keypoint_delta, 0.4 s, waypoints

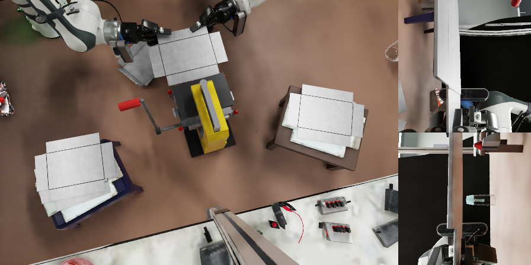R -115 866 555, 100 0 -3, 0 100 -1, 24. L -20 870 577, -83 -2 -56, 0 -100 4, 3. Camera 1078, 0 98 21, 100 0 0

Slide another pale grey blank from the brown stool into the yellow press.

R501501499499495500499504499 L502498501500507500500498500
